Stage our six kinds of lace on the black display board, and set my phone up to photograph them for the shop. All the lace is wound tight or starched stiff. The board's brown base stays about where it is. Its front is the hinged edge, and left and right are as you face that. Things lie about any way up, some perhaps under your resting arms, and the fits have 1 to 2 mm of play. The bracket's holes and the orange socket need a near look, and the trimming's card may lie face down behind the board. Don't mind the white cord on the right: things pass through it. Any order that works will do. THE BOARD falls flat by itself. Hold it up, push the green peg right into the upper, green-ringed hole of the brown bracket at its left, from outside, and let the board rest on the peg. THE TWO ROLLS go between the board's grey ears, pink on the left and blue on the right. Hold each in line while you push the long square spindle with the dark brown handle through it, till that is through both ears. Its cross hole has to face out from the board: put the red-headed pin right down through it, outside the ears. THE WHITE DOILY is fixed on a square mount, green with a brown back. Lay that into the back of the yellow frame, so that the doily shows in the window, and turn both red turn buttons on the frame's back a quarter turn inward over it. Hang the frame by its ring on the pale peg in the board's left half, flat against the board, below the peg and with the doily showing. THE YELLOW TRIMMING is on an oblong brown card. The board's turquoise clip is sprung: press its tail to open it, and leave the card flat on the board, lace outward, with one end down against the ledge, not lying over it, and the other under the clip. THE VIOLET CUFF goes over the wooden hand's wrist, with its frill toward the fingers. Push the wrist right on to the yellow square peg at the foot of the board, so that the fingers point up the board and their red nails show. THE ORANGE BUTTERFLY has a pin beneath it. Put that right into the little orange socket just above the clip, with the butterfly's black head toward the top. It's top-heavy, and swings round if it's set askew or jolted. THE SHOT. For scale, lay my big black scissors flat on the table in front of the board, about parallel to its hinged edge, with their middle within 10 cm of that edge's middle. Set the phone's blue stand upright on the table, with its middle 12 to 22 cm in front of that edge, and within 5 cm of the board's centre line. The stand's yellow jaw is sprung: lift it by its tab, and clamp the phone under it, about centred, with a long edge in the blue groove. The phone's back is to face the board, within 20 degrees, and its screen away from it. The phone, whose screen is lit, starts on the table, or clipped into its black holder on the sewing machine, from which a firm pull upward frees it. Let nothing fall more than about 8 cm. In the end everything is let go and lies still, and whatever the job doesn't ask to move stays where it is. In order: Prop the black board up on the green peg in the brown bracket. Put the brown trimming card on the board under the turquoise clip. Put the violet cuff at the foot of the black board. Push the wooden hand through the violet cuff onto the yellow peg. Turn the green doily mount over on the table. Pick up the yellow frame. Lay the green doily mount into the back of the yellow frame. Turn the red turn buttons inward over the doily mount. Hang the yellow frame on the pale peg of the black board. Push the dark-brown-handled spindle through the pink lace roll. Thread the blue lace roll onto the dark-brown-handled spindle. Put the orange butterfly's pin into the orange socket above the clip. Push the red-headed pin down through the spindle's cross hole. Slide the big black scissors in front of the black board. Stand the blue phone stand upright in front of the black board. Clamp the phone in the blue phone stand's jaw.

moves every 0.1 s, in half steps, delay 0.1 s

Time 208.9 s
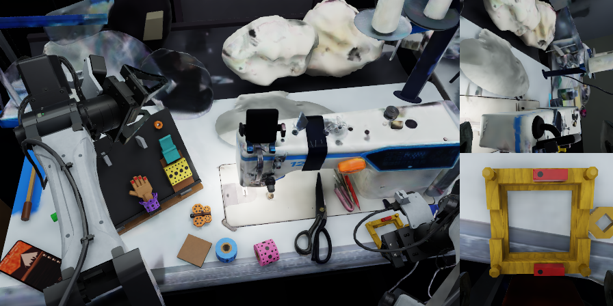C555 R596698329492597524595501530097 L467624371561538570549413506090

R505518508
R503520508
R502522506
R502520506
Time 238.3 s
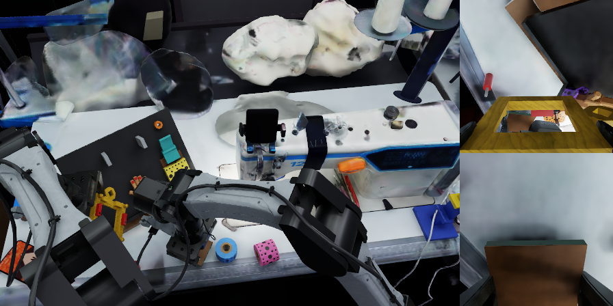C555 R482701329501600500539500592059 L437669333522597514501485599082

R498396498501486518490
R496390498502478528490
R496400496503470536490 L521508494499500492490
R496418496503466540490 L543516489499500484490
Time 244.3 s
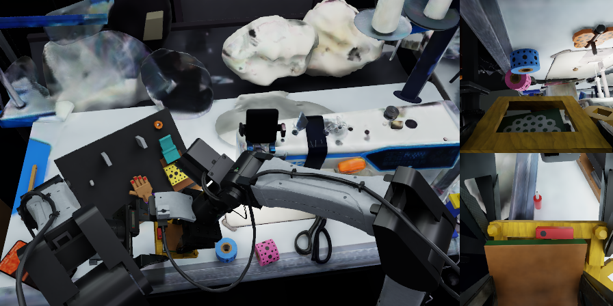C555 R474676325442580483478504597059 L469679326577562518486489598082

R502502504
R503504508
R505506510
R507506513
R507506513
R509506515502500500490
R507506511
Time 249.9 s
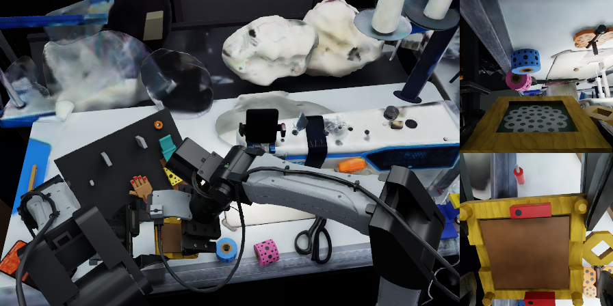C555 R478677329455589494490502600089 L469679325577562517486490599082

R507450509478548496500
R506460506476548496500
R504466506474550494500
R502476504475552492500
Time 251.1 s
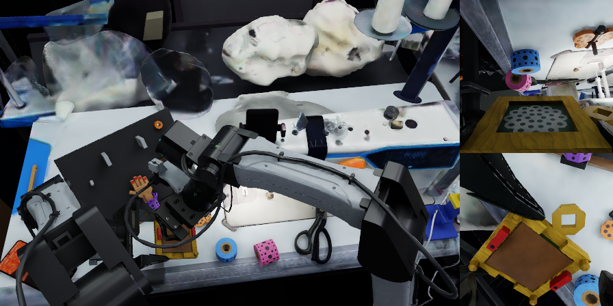C555 R477671331460591491557533575089 L469679326577562517486490598082

R494492496475550492500
R496492498475550492500
R498492498475550492500
R500492502475550492500
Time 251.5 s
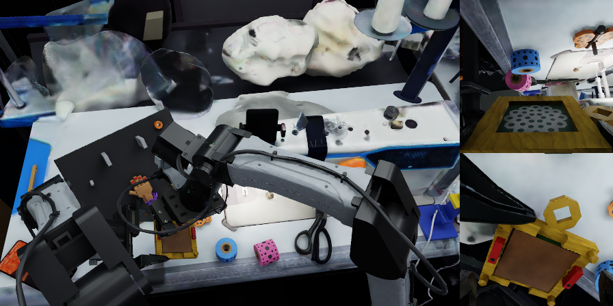C555 R476672330461592489574538555089 L469679326577562517486490598082

R502494506477550492500
R501498510478546494500
R501500510480540494500
R501502512484536495500
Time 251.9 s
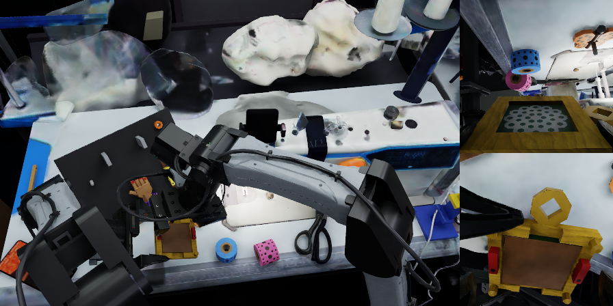C555 R476674329462591486585541533089 L469679326577562517486490598082

R499500510490526495500
R498498506496516498500
R498494504500508500500
R496494504
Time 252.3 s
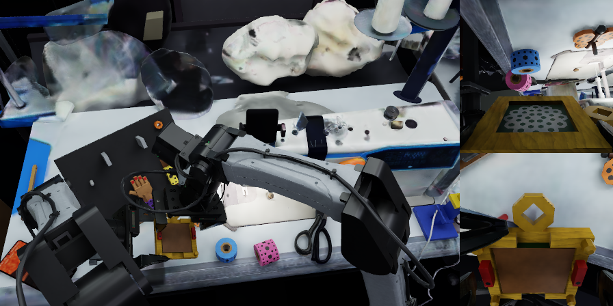C555 R476675330463591484589540520089 L469679326577562517486489598082

R498496504
R498498504
R500498504
R502498504
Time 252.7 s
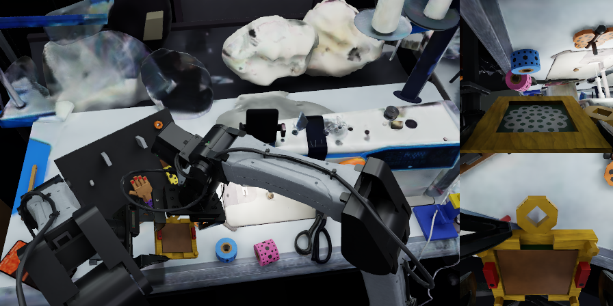C555 R475675330462591485589541519089 L469679326577562517486489598082

R504500504
R504500504
R504500504
R504500502
R504500502
R504500502
R502498504
R500496502
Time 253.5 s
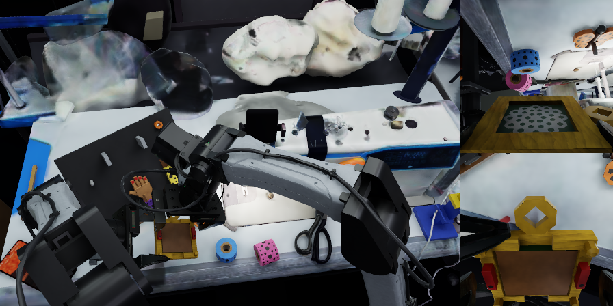C555 R476675330462591485589541518089 L469679326577562517486489598082

R500496502
R500496502
R500496502
R500496500
R500496500
R500496500
R500496500
R500496500
R500496500
R500496500
R498496500
R500496500
R500496500
R500496500
hold
R496500500
R494504502
R492508503
R490512503502502502500
R490512503
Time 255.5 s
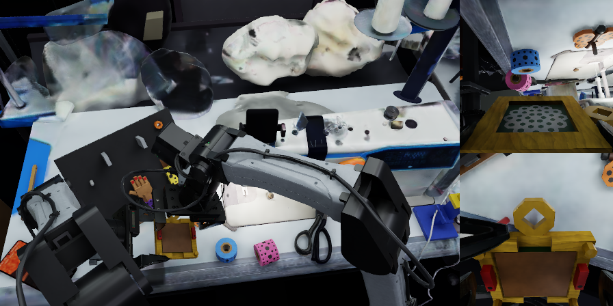C555 R475676330462591485590540518089 L469679326577562517486489598082

R492514503
R496514500500500498495
R498516498498500498495
R498516498498500498490
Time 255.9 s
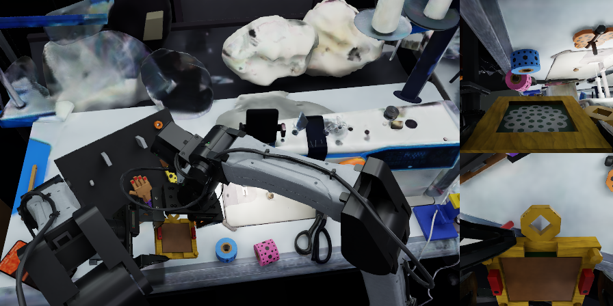C555 R474675331460591487589542518087 L469679326577562517486489598082

R498516496498500498490
R498516496498498498490
R500514496498498498490
R498512498498498498491
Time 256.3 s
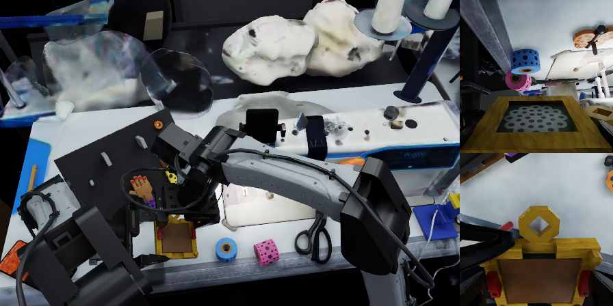C555 R474676331460591487589542518073 L469679326577562517486489598082

R498512498500498498495
R500510498
R500508498
R500508498
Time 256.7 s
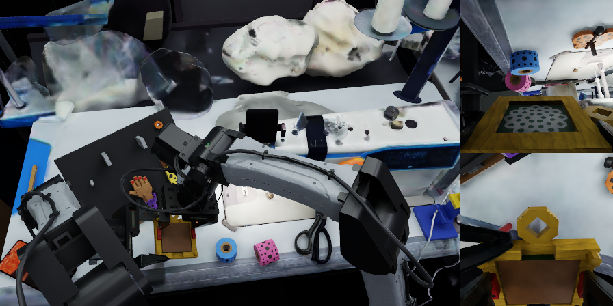C555 R474676331460591487589541518067 L469679326576562518486489598082

R500506496
R500506498498500498495
R500506498498500498495
R502506498498500498490 L502496500
R502508496498500498490 L502496500
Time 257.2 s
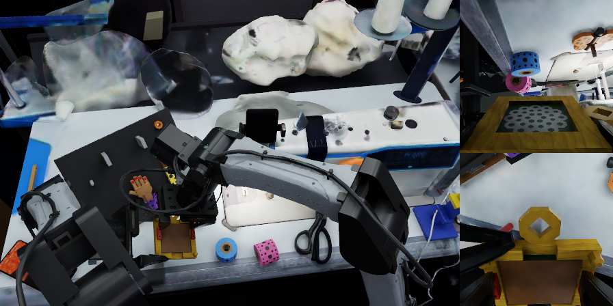C555 R474677331460591487589542518061 L468679326576562517487489598082

R504508494498500496490 L502496500
R507510493498500496491 L502496500
R509512491498500494491 L502496500
R511514487496500494494 L502496500
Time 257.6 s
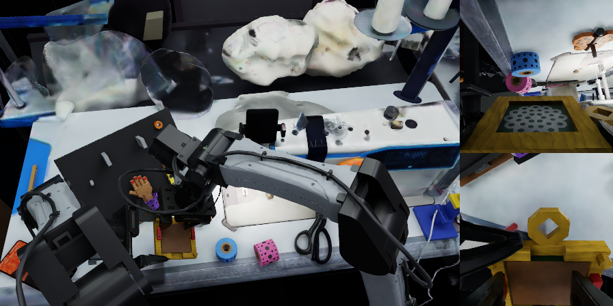C555 R472676331458590487588543519047 L468679326576563517487489599082

R513516485496502494500 L502496500
R516516481497502492500 L504496500
R518516479497502492500 L504494502
R518514477497502492500 L506492504500498494490
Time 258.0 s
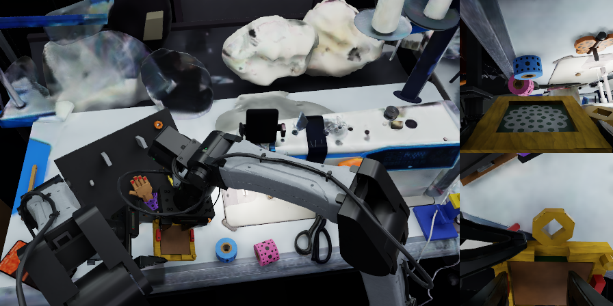C555 R472677331457589487587545519044 L468680325575564516488490599082

R520514470497502492500 L506490504502498494490
R521516464497502490500 L506490504500498494490
R522516456495500490500 L506490504500496494490
R522518452495500488500 L504492504502496494490
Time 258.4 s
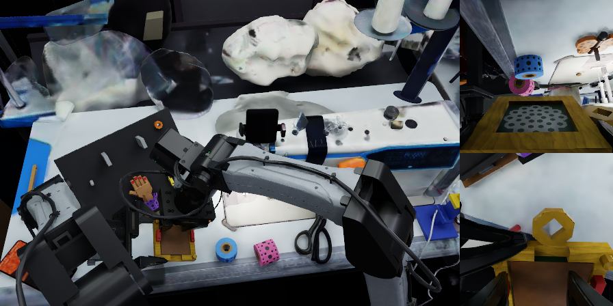C555 R472677330456589490587545519044 L468680325575564515488490599082

R522518454491498487500 L504492506502496496490
R522520456489498487500 L503494508
R520520455487496487500 L503494508
R520520455487496487500 L501494508504498496490
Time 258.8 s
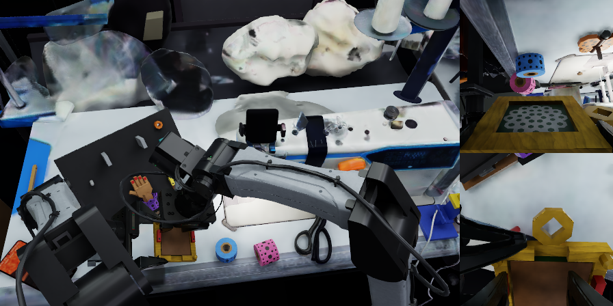C555 R472676330456589493588545518044 L468680324576563515488491599082

R521514466489496487500 L501494508504498496490
R522510474489496487500 L501494508
R524504480489494489500 L501494508
R523500488487494489500 L502496506
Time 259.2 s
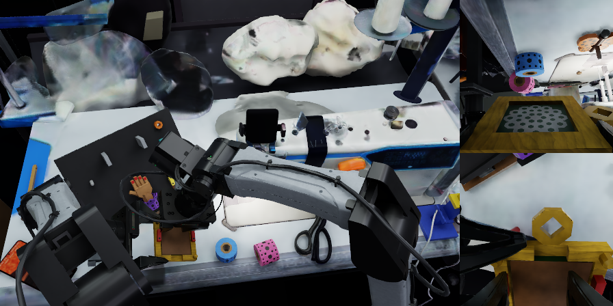C555 R472676330456590493588544518044 L469679325576562516487491599082

R523494492487494489500
R524490498487494489500 L496504498
R521496494487496491500 L493510493497504508490
R519500489489496491500 L491514491497506510490
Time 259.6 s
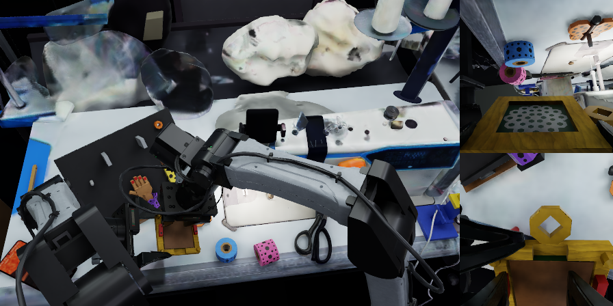C555 R473674332458590492588543519044 L470677327579558520483488598082

R519504489491498491500 L491516489495506512490
R517504489493498493500 L491516489495506512490
R515502491493500493500 L491516489495506512490
R513500493494500496500 L491514491497506510490
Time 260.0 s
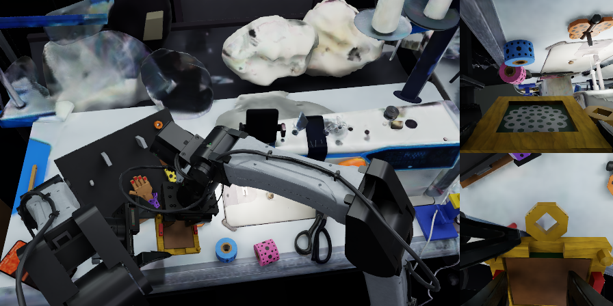C555 R474674331460591489589542519044 L470677327579558520483488598082

R508496497 L493514491497504510490
R498484502 L495516490495504508490
R498482506502500506500 L495514492495504508490
R496482506504500506500 L496512494498504506490
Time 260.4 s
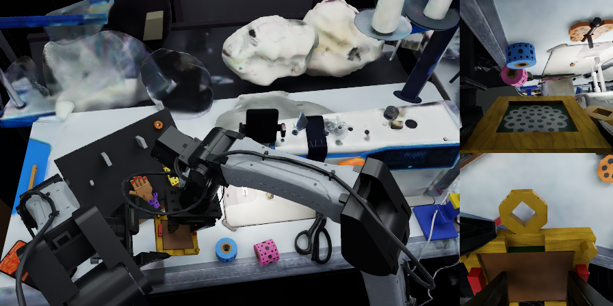C555 R476677329464592485591538518044 L469677326578560519485489598082

R496482506504500506500 L496510496
R494482504504500506500 L498506500
R494482504504500506500
R494482504504500506500
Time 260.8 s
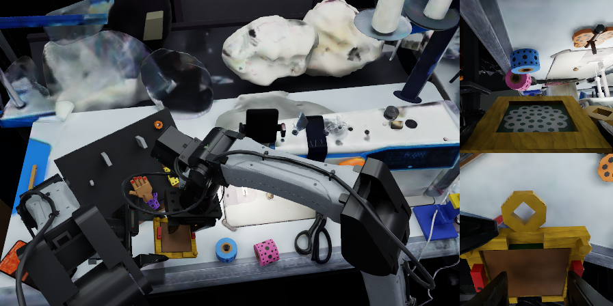C555 R477677329464592485591538518044 L469678326577562517487489599082

R494482504504500506500
R494484504
R496490504
R498496502
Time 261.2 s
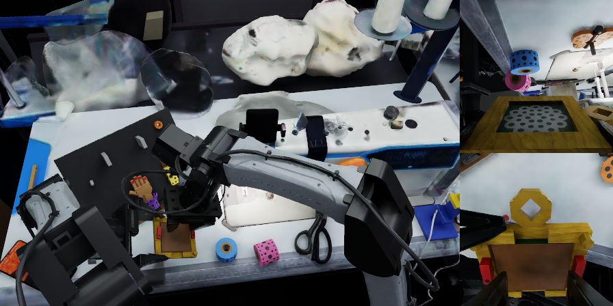C555 R476675329462592486590540518044 L468679326576562517487489598082

hold
hold
hold
R500500500500500500540
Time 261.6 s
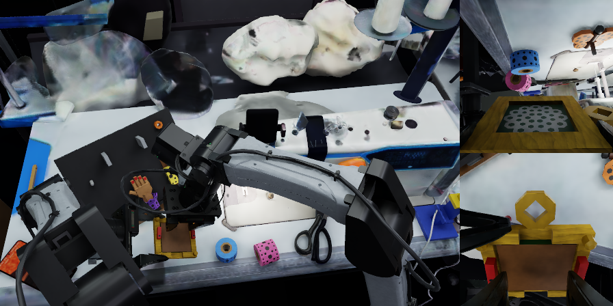C555 R476674330462591486590540519044 L468679326577562517487489599082

R500500500500500500540
R500500500500500500532
R500500500500500500511
R500500500500500500506
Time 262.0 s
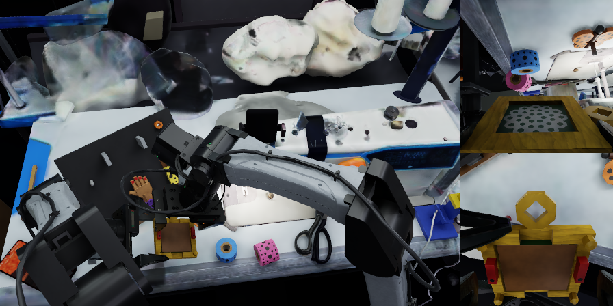C555 R476674330462591486590541519089 L469679326577562517487489599082

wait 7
R498504502
R496508504
R494512506
R492514505
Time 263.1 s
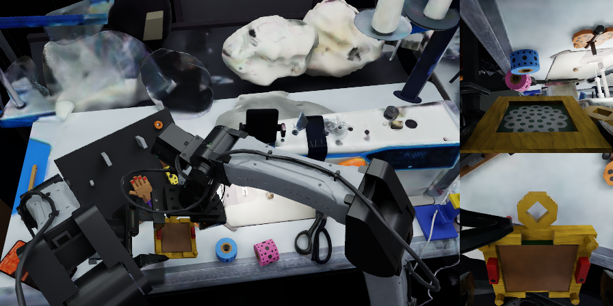C555 R475674330461591487589541519092 L469679326577562517487489599082

R492518505
R490522505498502500500
R492524505
R494524504
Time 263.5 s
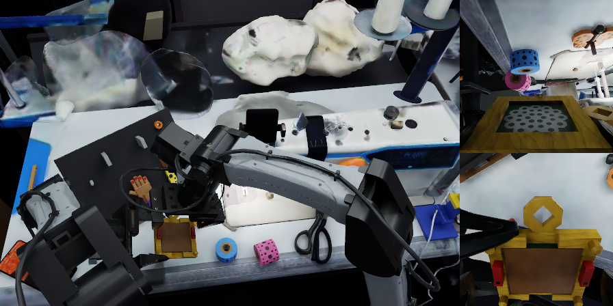C555 R474674331459591488589542519092 L469679326577562517487489598082

R498526502496502494495
R500528500496502494495
R500528500496502494490
R500528500496502494490
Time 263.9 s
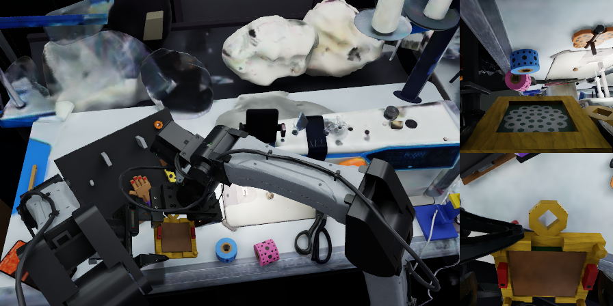C555 R474674331458590488588543519087 L469679326577562517487489598082

R500528500496502494490
R502526498496502494490
R502520498496502494490
R504510498498502496492
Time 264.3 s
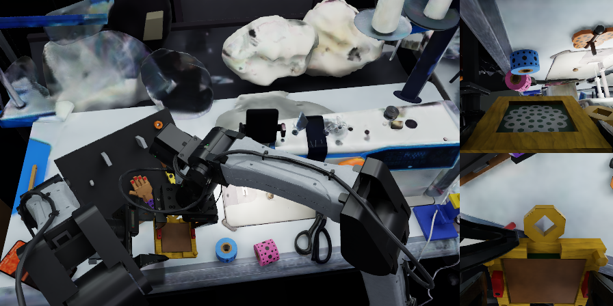C555 R474676331460591487589542518072 L469679326577562517487489599082

R504508500
R502508500
R502508500
R502506500
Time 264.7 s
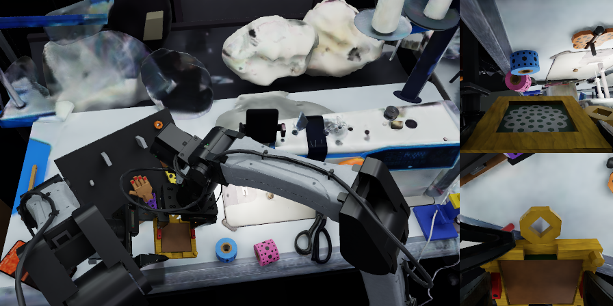C555 R474676331460591487589542517067 L468679326577562517487489599082

R502506500
R502506500500498498495
R502506498500498498495
R500504498500498500490 L502496498
R500506498500498500490 L502496500
R502506494500498498490 L502496500
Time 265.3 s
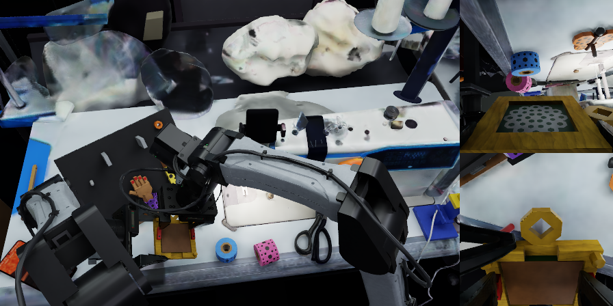C555 R473676331460591487589542517057 L468679326576562517487489599082

R505508492498500498492
R505510488498500498491
R507512485498500496494
R510514481 L502496500
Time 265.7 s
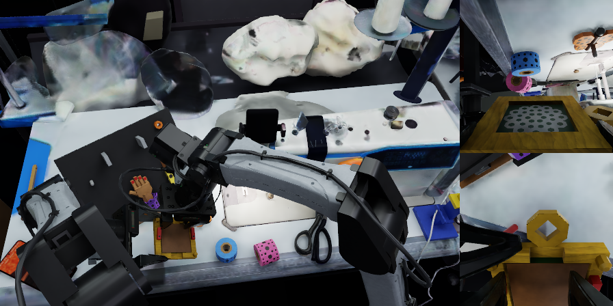C555 R472676331458590487588544517045 L468679326576562517487489599082

R514514479500500494500 L504494500
R514514475500500494500 L504494500
R514514473501500492500 L504492502
R513512469499498492500 L504492502
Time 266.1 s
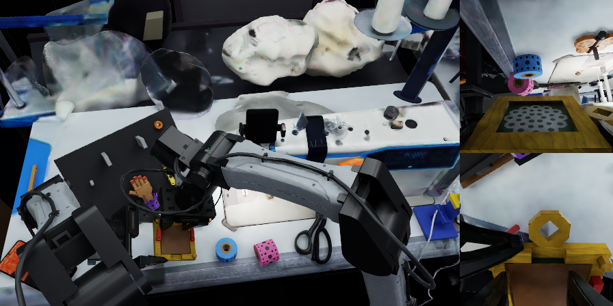C555 R472677331456589487588545517044 L468680325576563516488490599082

R513514463499498492500 L504492502
R515514457497498492500 L504492502
R516514453497496492500 L504492502
R516516447495496490500 L504492504
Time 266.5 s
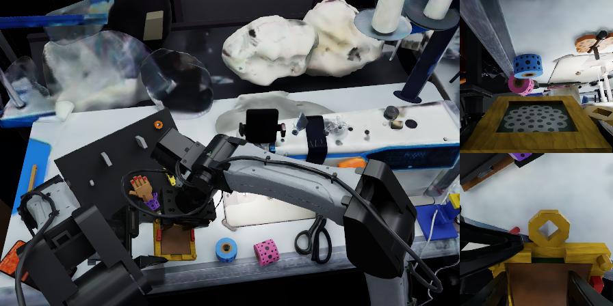C555 R472677331456589491588545516044 L468680325576563516488490599082

R517518443493494489500 L502494504
R514520445493494489500 L502494506
R514520447491492489500 L502494506
R514520447489490489500 L502496506
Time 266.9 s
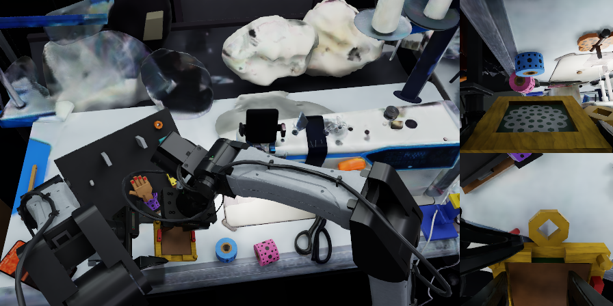C555 R473677330455589494588545516044 L469679325576563515488491599082

R514520447487490489500 L500496506
R515514457487490489500 L501496508
R517508467489490489500 L502496506
R516502477489490489500 L500496506
R517498487489490489500 L500498506
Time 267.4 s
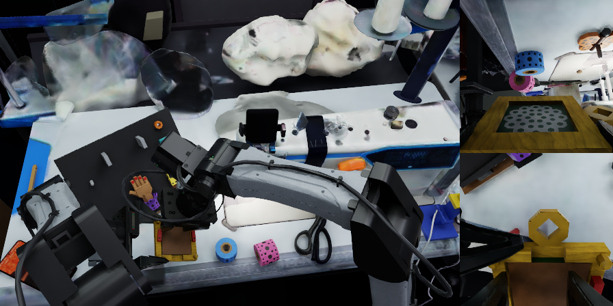C555 R473676331456590494588544516044 L469679325577562516487491599082

R517494493489490491500 L496502504
R518488497489492493500 L494506500
R516492495491492493500 L492508495499504508490
R515494491493494493500 L493512493497504510490
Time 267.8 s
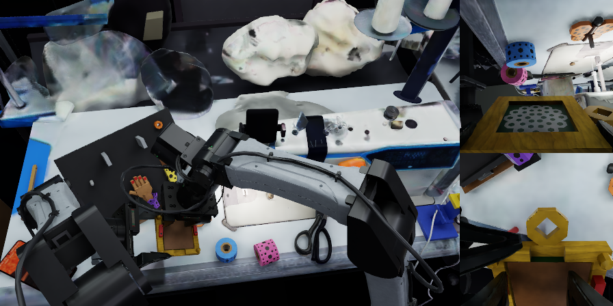C555 R474674332458590491589543517044 L470677327579558520484489598082

R511496489494494496500 L491512491497506510490
R505488492 L489516489495506512490
R502484494 L491516491495506510490
R500482496 L491514491495504510490
